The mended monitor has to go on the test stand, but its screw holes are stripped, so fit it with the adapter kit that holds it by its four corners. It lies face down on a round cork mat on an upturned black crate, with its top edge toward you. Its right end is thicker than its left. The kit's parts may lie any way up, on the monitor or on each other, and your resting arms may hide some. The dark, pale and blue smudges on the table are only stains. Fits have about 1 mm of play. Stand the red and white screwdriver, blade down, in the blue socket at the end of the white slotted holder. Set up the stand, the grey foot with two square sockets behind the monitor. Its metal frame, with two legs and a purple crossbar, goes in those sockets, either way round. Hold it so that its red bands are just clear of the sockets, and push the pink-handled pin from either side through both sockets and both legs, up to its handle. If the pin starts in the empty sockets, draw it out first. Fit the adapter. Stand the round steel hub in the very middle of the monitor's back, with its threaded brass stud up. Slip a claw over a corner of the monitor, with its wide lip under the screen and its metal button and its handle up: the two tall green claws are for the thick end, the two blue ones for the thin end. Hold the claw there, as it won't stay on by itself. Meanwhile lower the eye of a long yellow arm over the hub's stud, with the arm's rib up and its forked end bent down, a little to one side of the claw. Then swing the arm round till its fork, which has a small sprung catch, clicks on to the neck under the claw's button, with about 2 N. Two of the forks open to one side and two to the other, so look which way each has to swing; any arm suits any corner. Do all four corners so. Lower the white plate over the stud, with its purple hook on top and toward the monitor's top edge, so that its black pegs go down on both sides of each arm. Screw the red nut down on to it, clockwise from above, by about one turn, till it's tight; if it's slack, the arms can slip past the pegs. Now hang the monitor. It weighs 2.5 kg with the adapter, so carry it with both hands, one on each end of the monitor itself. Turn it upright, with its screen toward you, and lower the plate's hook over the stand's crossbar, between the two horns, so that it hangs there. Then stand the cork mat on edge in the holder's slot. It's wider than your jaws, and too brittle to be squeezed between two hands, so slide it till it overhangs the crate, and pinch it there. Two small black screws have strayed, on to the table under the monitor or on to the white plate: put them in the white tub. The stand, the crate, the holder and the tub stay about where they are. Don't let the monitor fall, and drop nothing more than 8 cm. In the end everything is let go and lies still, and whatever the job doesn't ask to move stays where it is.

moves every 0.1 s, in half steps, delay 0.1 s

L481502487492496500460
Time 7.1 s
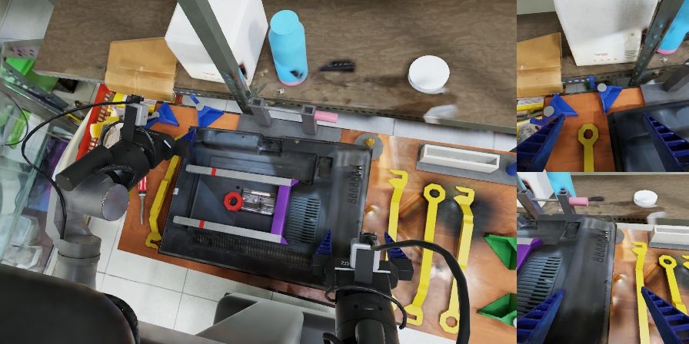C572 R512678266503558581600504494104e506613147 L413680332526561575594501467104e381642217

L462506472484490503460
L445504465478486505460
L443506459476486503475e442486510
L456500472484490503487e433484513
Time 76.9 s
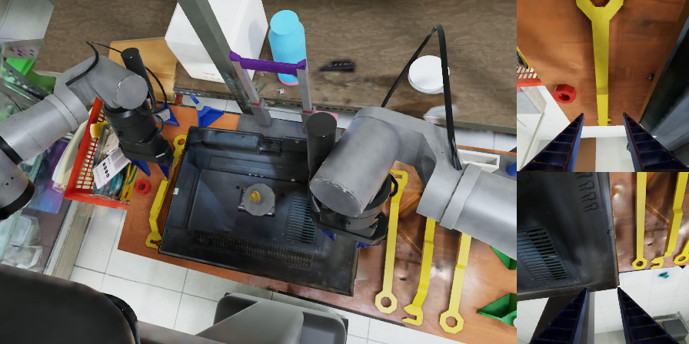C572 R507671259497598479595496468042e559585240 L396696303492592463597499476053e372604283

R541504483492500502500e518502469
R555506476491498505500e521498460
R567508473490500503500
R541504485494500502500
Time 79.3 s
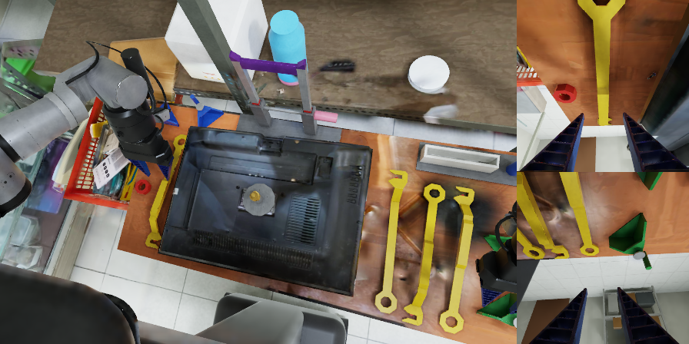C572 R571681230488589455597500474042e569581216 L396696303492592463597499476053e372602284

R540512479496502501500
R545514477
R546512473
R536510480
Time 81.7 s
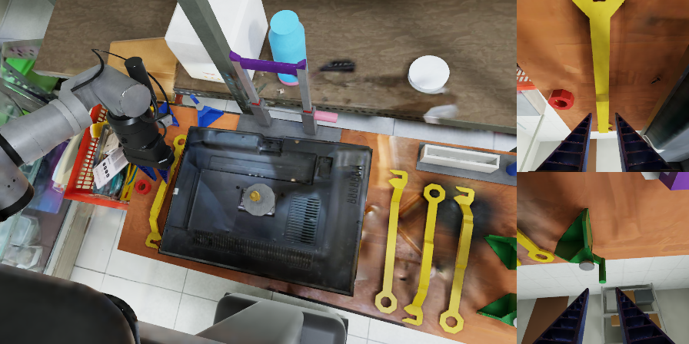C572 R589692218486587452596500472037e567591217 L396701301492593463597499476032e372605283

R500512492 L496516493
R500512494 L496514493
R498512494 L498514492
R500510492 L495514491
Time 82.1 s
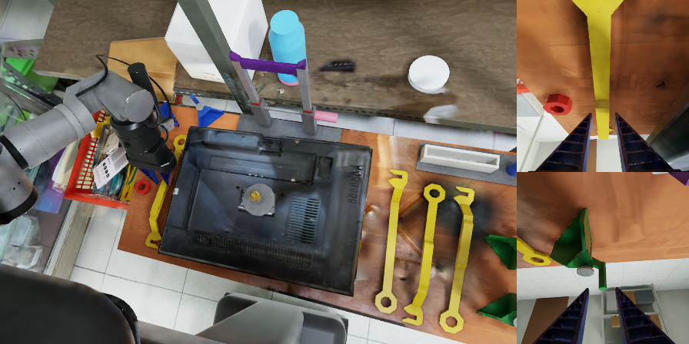C572 R588695216486587453596500471037e567593217 L395704300492593463597499475032e373606282

R500510492 L498514492
R500512492 L496514495
R500510494 L498512492
R501506496 L496508495
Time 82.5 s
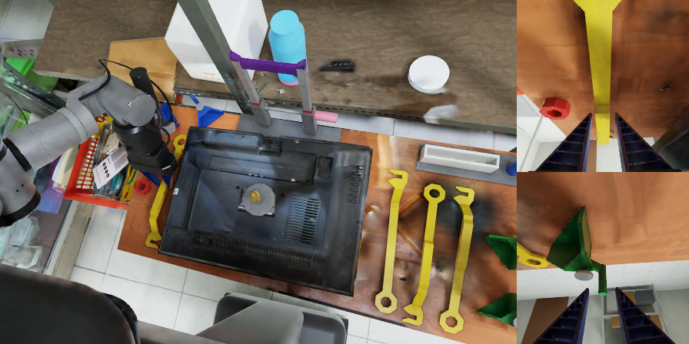C572 R588697215486587452596500471037e566594217 L395707299492593463597499475032e373607282

R501504497 L499506496
L499504498
hold
L497502499
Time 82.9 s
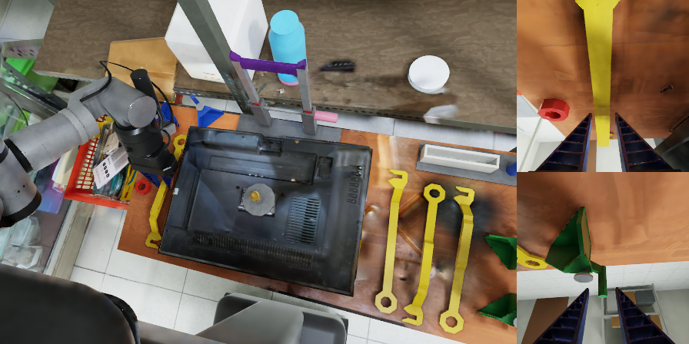C572 R588698215486587452596500471037e566595217 L395707299492593463597499476032e373608282

hold
hold
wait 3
R500500500498500501463 L499500498500500500468
R500500500498500501463 L499500498500500500468
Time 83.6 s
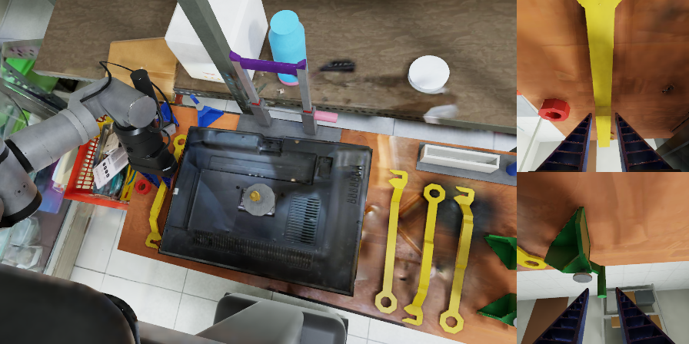C572 R588698214486587452596500471029e566595217 L395707299492592463597499476025e373608281

R499498503500500500478 L500500500500500500483
R501498502500500500490 L500500500502500499483
R500500500500500500490 L500500500502500499484
R498500501500500500490
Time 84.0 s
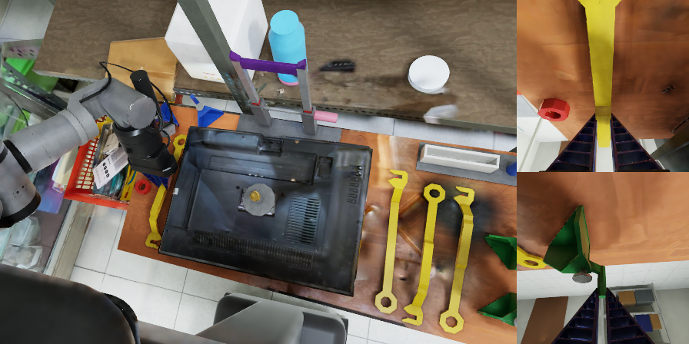C572 R588698214486586452596500471011e566595217 L395708298492593463597499476018e373608281

hold
hold
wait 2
R500468500 L500470500
R500438500 L500440500
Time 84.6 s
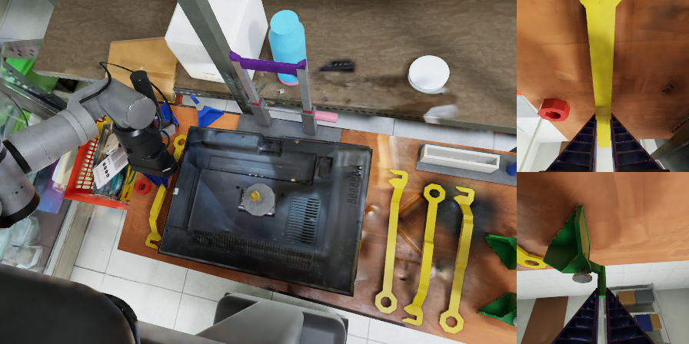C572 R588696214486586452596500471011e567594216 L394707298492593463597499476018e372607281

R466432500495498506490 L514414498501492502490
R429440501493498511490 L529404491501482504490
R420460506493496511490 L532416490502482506490
R428474504494494508490 L532432488502482506490
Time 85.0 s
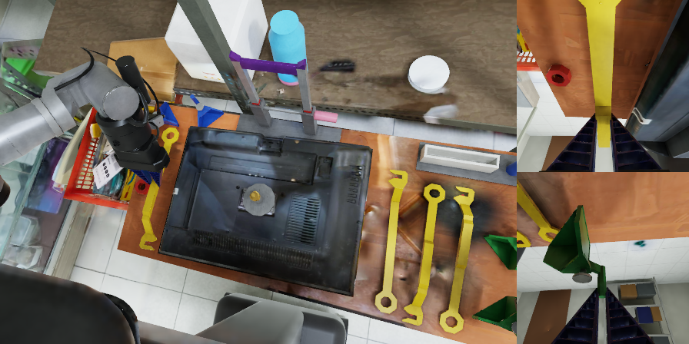C572 R580684214483584448596502471011e570583212 L397690297492593463599503486018e364599282

R428480504494494508490 L533438485501482504490
R453484502495498506490 L520458492503490503490
R451490503497498503490 L530464489503490501490
R439488500494498502490 L542460481503486501490
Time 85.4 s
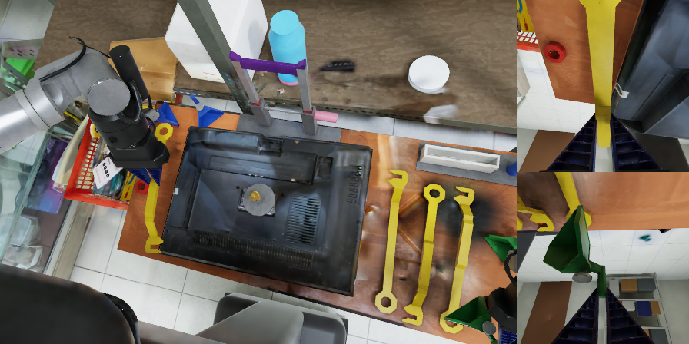C572 R567680214481581445596504473011e570581212 L403680294494593463600506498018e362594283

R427488502495496506490 L550454478504486501490
R452492500 L533470484503492501490
R450496501498496501490 L538480482502496499490
R437498501 L553484475504494499490e514486510
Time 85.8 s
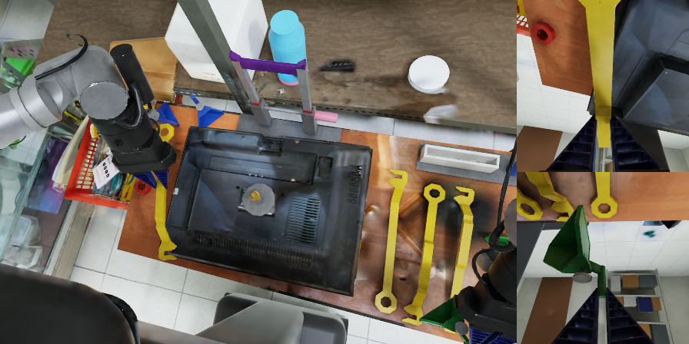C572 R556678214481579442596504474011e570580212 L411673290496594465599507508018e362592283

R425500500 L566482471505496494490e516486512
R451498498e497516499 L540488479
R452506500502496499490e497518499 L541490477504496499490
R437512501505496496490 L552488473506492498490
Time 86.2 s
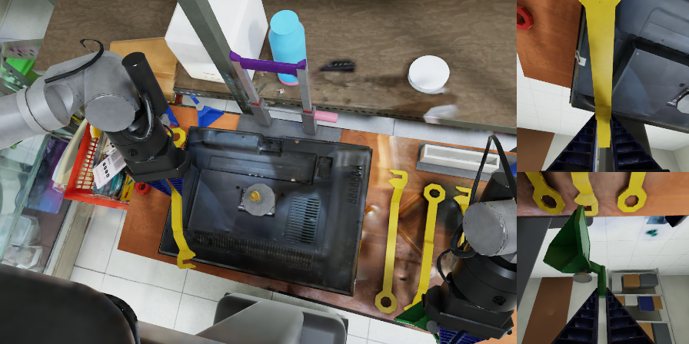C572 R544678214482579442597503475011e570582213 L421671286499595467599505513018e365591285

R424514499506494498490 L563486468505496496490
R451508498 L542492481
R454514500508496498490 L544492480503496497490
R446522502513498494490 L555492475504488499490
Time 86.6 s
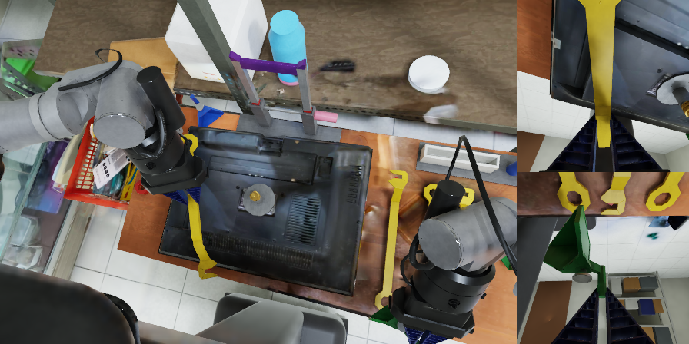C572 R533681215486582445597501477011e569586214 L432669281502596470598504518018e369592287

R430524497512494498490 L567492467504490499490
R456514495506496500490 L540494479
R469506501503498501490 L538496480504494499490
R474508512503500497490 L553496475504488501490
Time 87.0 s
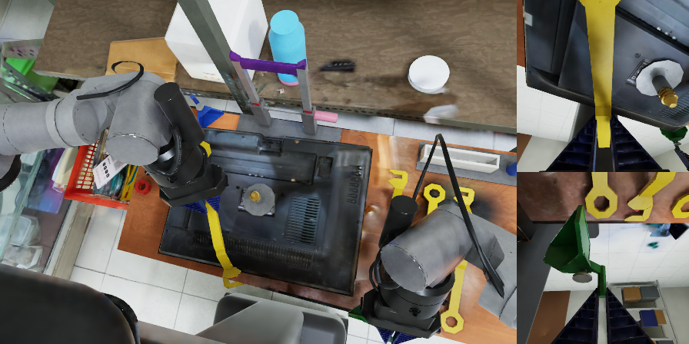C572 R523685215489586450598500479011e568590216 L442668276504596473597503525018e375593288

R467508516 L566494465504488499490
R480504510503498501490 L540496479504492499490e528516502
R495502504 L538498480502492499490e532518501
L554500473503486501490
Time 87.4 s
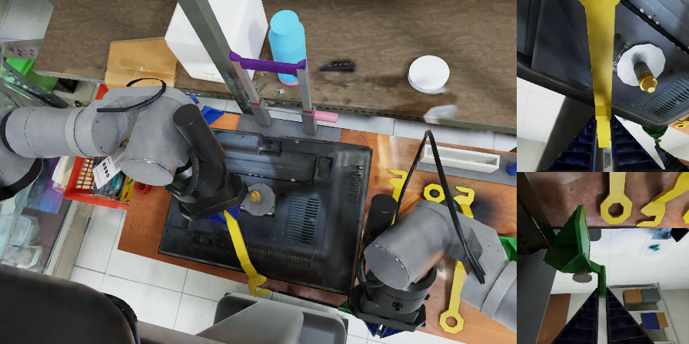C572 R518686217490587452598500479011e566593218 L452667271507597476594502534018e383595289

L567498467504486501490
L538498482504492501490
L536500482503490501490
L553500475504484501490
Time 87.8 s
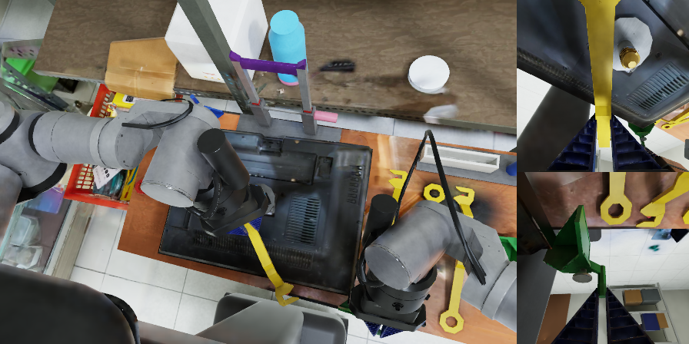C572 R518686217490587452598500479011e567593218 L463667265508597479590501543018e392598289

L560498471504486501490
L538500482503490501490
L529502487503492501490e529512493
L530502489503492501490
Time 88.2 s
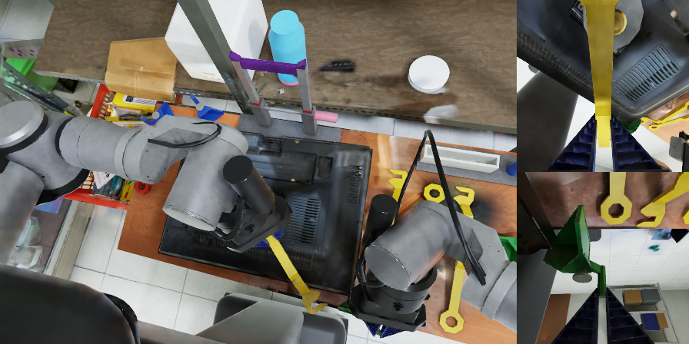C572 R518686217490587452598500479011e567593218 L473667261510598483586500551018e401599289

L529498485500494500490
L523498493502494499490
L517500495502494499490
L513500494
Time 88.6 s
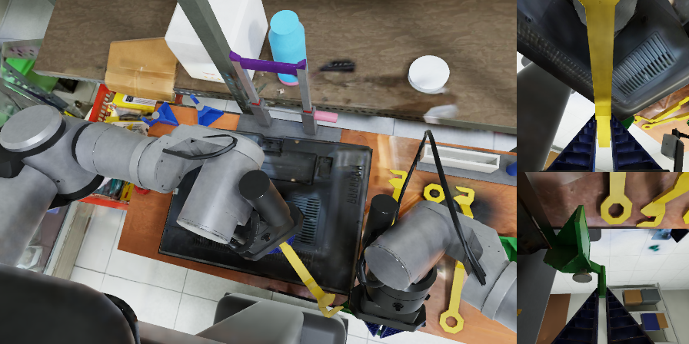C572 R518686217490587452598500479011e567593218 L478667258511598484583500556018e406600287

L511500495501498502490
L510500497
L506504500497498499490
L504510501497498497490
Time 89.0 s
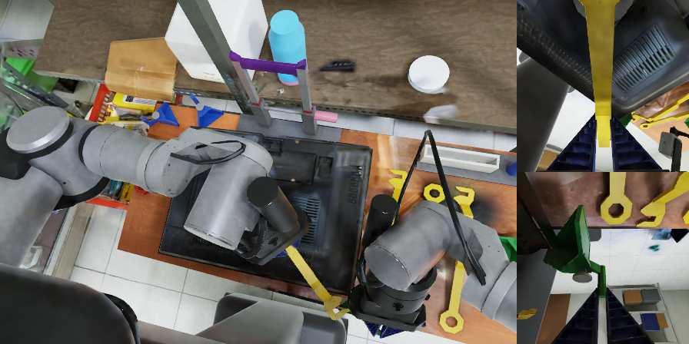C572 R518686217490587452598500479011e567593218 L481667257511598484582500557018e408601287

L502512499494498495490
L502508499495498497490
L501504502
hold
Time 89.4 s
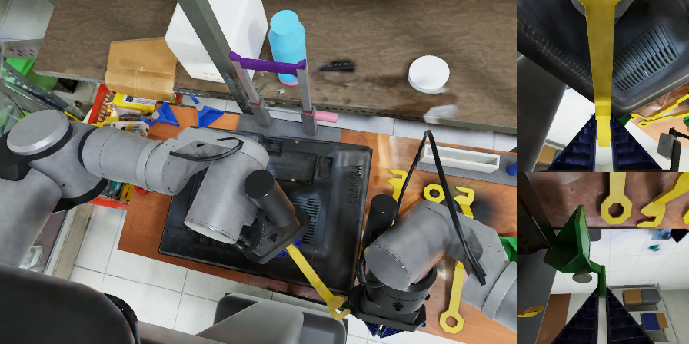C572 R518686217490587452598500479011e567593218 L481669257514597481582499558018e406602286

hold
hold
R494500506 L501504497496500499490
R488500514499502498490 L503508497493502498490
R488496521 L502510499493500498490
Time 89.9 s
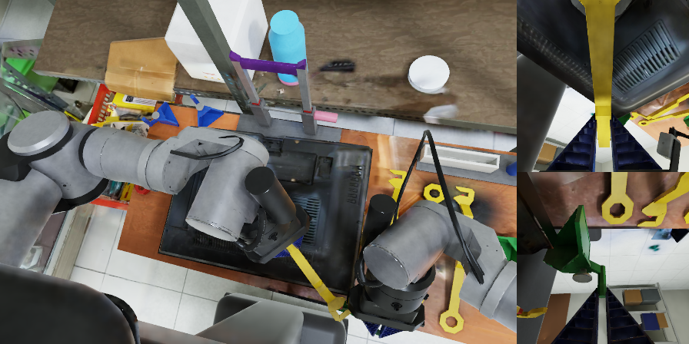C572 R517686218490587452598500479011e566594219 L481670256514597479582500557018e406603286

R489494520 L501508502495498497490
R489494520 L499506504
R489494520 L497502505
R489496520 L497500503
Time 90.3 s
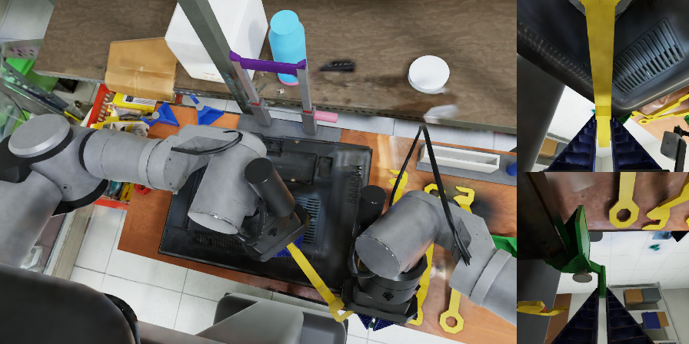C572 R515685221490587452598500479011e565595222 L482671256516596477582501558018e405604286

R489498520 L496500501
R489498520 L497500499
R491498518 L497502497498502501490
R491500518 L499502496
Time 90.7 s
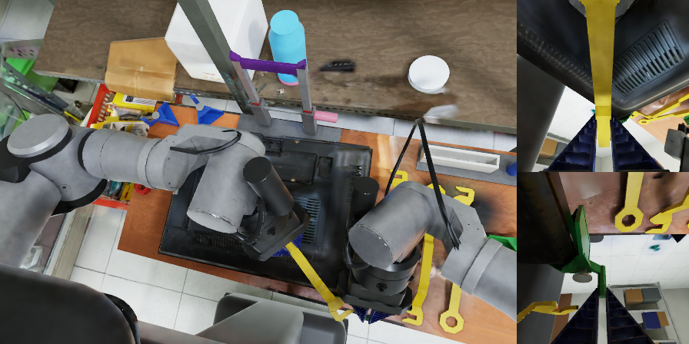C572 R513685224490587452598499479011e564597224 L481671256516596476582501557018e405604286

R492500515 L503502497
R495498510 L506500498
R497498505 L504500501
R499500504 L503500503
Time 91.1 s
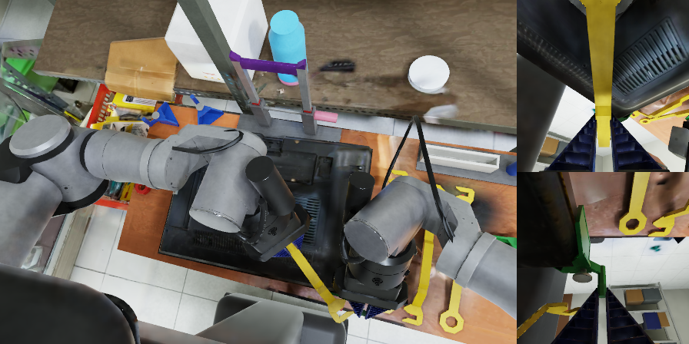C572 R512685226490587452598500479011e563598225 L482671256515596476582501557018e405605286

R499500504 L502500506499500498490
R499498504 L500500506
L497500505
L499502503
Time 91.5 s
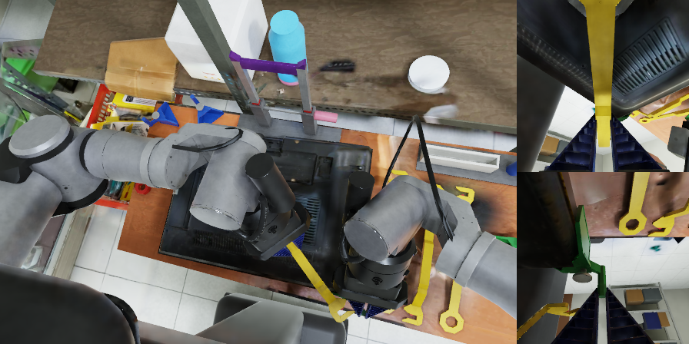C572 R512685226490587452598499479011e563598226 L482672256516595475582501557018e405605286

L498506501
L498510501
L498512501
L498512501
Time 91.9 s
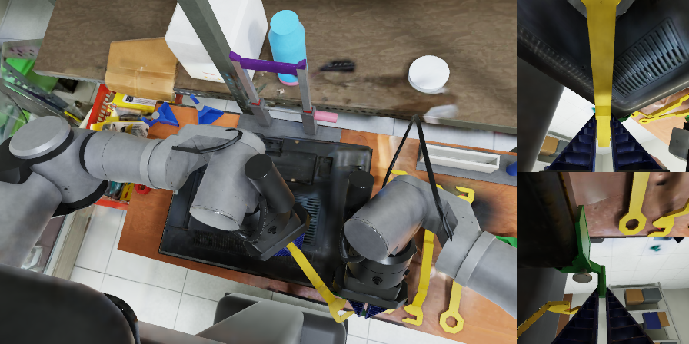C572 R512685226490587452598499479011e563598226 L482673256516595475582501557018e404605285

L498514501
L499514503
L499510503
hold
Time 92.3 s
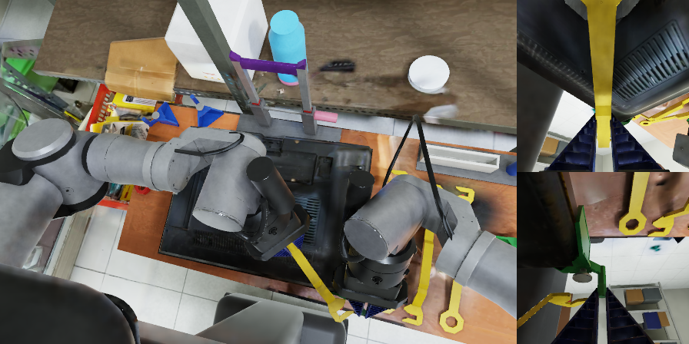C572 R512685226490587452598499479011e563598226 L482675256516595475582501557018e404606285

hold
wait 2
L501512502
L499522503
L499526503500498500490
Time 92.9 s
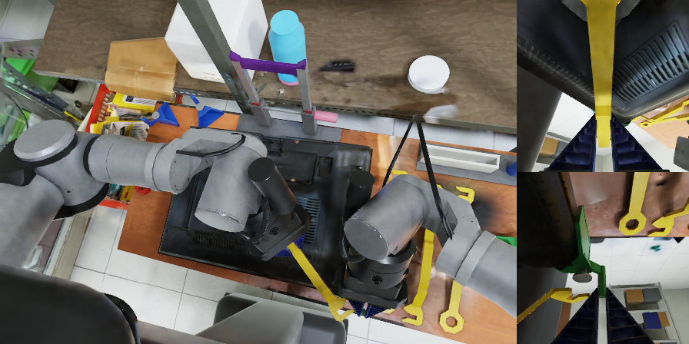C572 R512685226490587452598499479011e563598226 L482677256516595475582501557018e404607285

L499524503
L501514504501494502490
L506504506501490502490
L506500506498490501490
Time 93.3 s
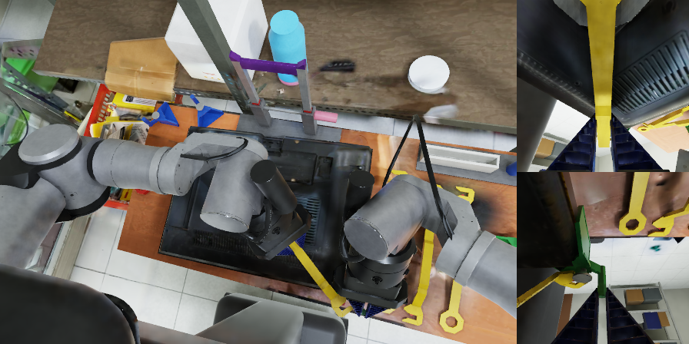C572 R512685226490587452598499479011e563598226 L482680257517596476580501560018e404609284

L506500506498492501490
L506500505500492500490
L504500505500492500490
L504500505
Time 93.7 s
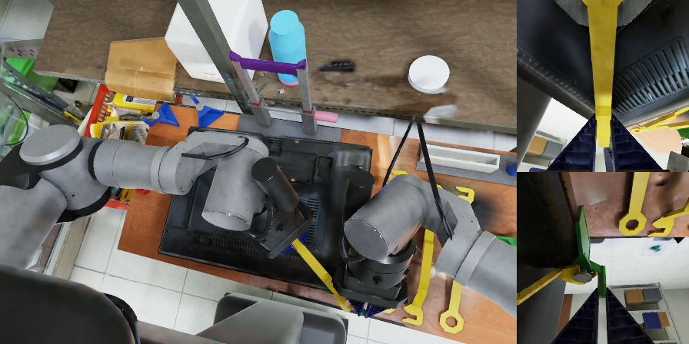C572 R512685226490587452598499479011e563598226 L484680258518596477576501565018e404609283

L506500505500496500490
L506500506500494500490
L506500506500494500490
L509498508501494497490
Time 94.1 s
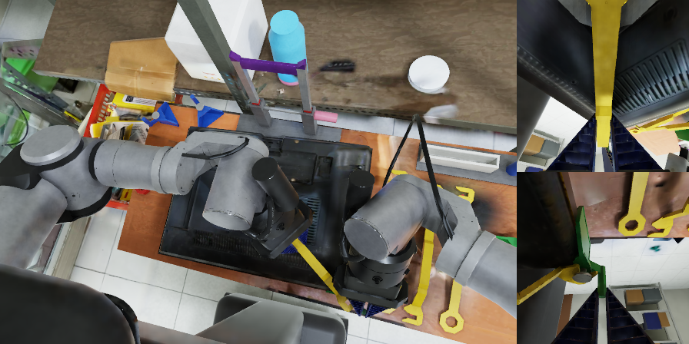C572 R512685226490587452598499479011e563598226 L484680258518596477575502566018e404609283

L509498508501494497490
L509498510501494497490
L509498510501494497490
L509498510
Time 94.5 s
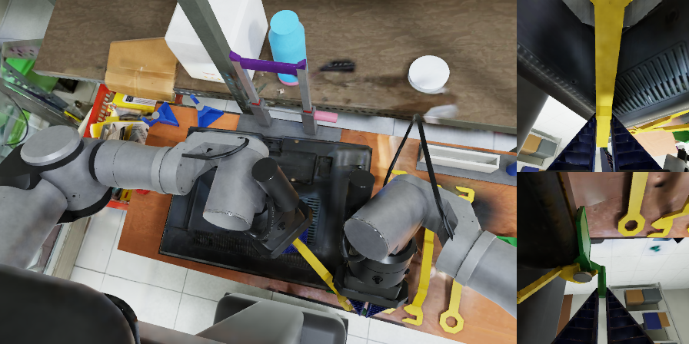C572 R512685226490587452598499478011e563598226 L484681259519596477573502568018e404609283

L508498506e502490506
L505498503e502490506
L503498503
hold
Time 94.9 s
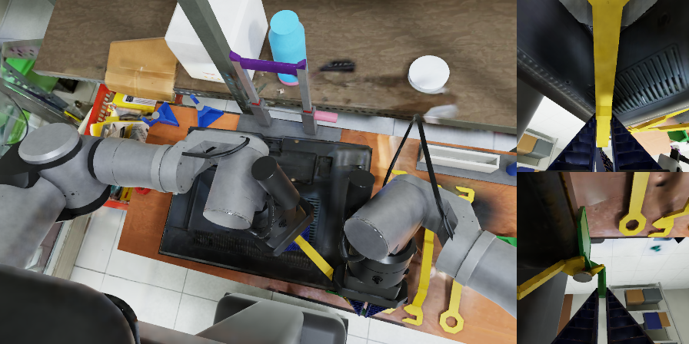C572 R512685226490587452598499478011e563598226 L485680260520596478572501570018e405608284

hold
R501500497500500500524 L502498499500500500521
R501500497500500500524 L502498499500500500521
R503502497500500500518 L500500500500500500516
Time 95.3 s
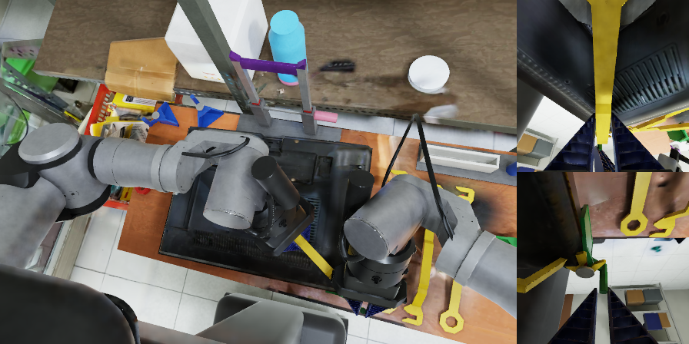C572 R511685227489587452598500478023e563598226 L485680260520596478572501570028e405608284

R505502496
R504500499
hold
hold
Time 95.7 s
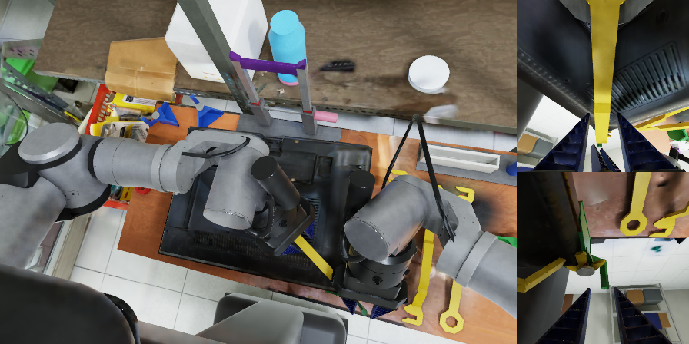C572 R512685226489587452598500478033e563597226 L486680260520595478572501570037e404608284

R504474513 L494474506
R507448529 L489446512
R516464552516500497500 L490440522504498486500
R523488562527498494500 L489448524507496477500
R527510559534498494500 L489468520506494471500
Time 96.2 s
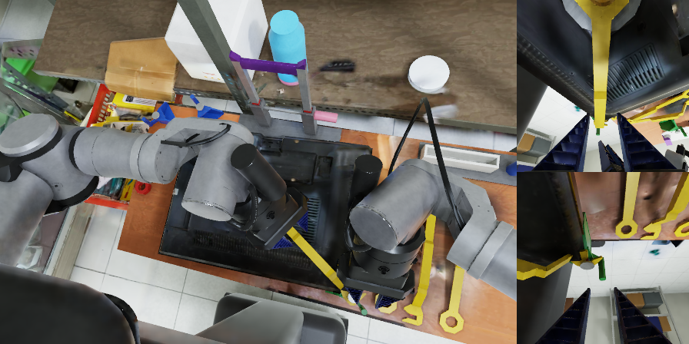C572 R515678233491590458598500478033e564593226 L483671264525595480571496571037e398605286

R524526557537498493500 L494482514506494467500
R526530549536498493500 L490490514508492466500
R523530547534498494500 L493488513508492466500e413534464
R525532547536500493500 L493490513506492467500e417534457
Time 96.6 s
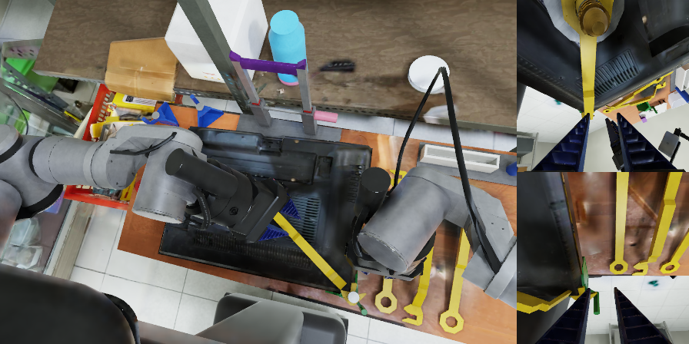C572 R521683247497599484598500480033e567589222 L482667269548587488563475574037e380607283

R523532545536498493500 L492490515506492465500
R523532541534498494500 L490488516506492467500
R524532543534498494500 L490488516506492467500
R526532542534500494500 L489480512506492467500
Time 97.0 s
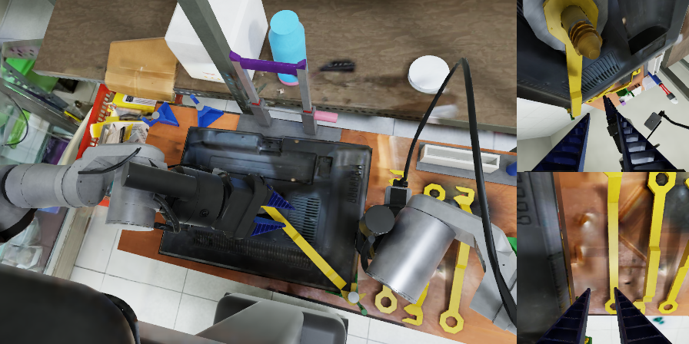C572 R526690258503599512598500481033e568589216 L481664272569572496550456575037e364612274

R524534543534500494500 L484476509507490469500
R525534540533498492500e494534462 L483462499506490467500e440512435
R522532537529498493500e493538463 L481458493505490469500e447508437
R512522519516502499500 L488474495502494480500
